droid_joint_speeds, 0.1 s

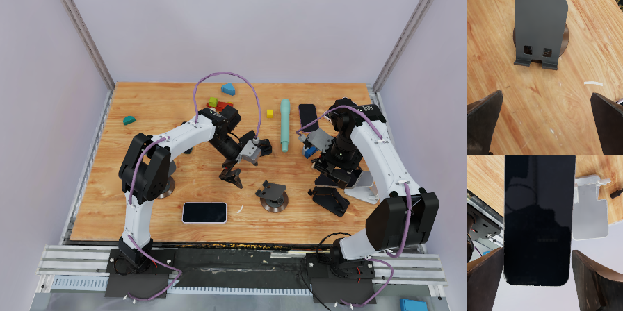R joints 8 85 81 -87 3 -48, 220 -307 181, -1 -5 -100, 84 -55 2, 70. L joints -36 117 92 -60 54 82, 260 -24 105, -43 -70 -58, -86 51 2, 91. Camera -182 2 959, 51 2 -86, 2 -100 -1

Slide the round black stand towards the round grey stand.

[0.01, 0.00, -0.02, 0.03, 0.02, 0.00, 0.45, -0.03, 0.19, 0.19, -0.05, 0.10, 0.13, 0.00]
